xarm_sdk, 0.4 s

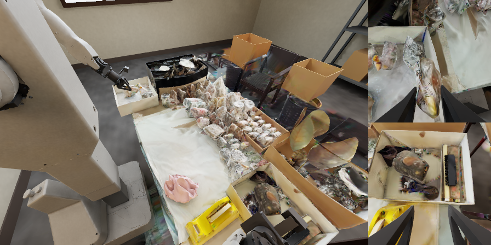R 554 -554 192, 66 4 -75, 7 -100 0, 49. L 300 405 176, 61 -24 -75, -15 -97 19, 35. Camera 298 -517 721, 28 64 -72, 92 -40 0
right.set_servo_cartesian([553.9, -554.4, 192.0, 180.0, -41.5, 3.9])
right.set_gripper_position(460)
left.set_servo_cartesian([299.8, 405.5, 175.5, 166.2, -39.2, 0.0])
left.set_gripper_position(332)

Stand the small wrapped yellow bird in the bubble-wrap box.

right.set_servo_cartesian([554.1, -554.5, 192.0, 179.9, -41.5, 3.9])
right.set_gripper_position(465)
left.set_servo_cartesian([296.1, 463.2, 156.7, 167.3, -39.0, 3.3])
left.set_gripper_position(236)
